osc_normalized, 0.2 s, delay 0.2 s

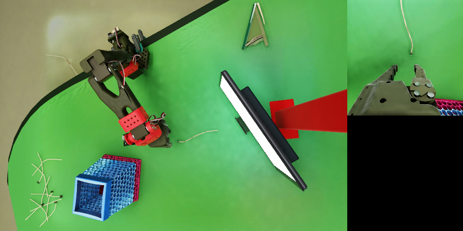R 244 26 43, 10 1 -99, 97 -24 10, 28. Camera 275 195 557, -15 -25 -96, 35 89 -29

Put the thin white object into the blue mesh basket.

[0.008, 0.004, -0.059, -0.007, 0.058, 0.000, 0.51]
